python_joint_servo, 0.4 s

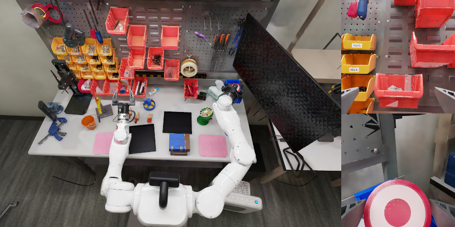R joints 7 -48 -4 -60 109 12 -50, 759 -435 232, 82 -47 -31, -51 -86 -6, 66. L joints 75 -64 -89 -100 -24 -3 10, 638 320 278, 91 6 42, 6 -100 1, 79. Camera -113 -34 1198, 54 3 -84, 7 -100 1
right.servo_j([0.120, -0.836, -0.078, -1.052, 1.908, 0.201, -0.872])
right.gripper.move(0.066)
left.servo_j([1.314, -1.118, -1.547, -1.743, -0.422, -0.051, 0.170])
left.gripper.move(0.079)

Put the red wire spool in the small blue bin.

right.servo_j([0.130, -0.834, -0.055, -0.972, 1.971, 0.307, -0.800])
right.gripper.move(0.025)
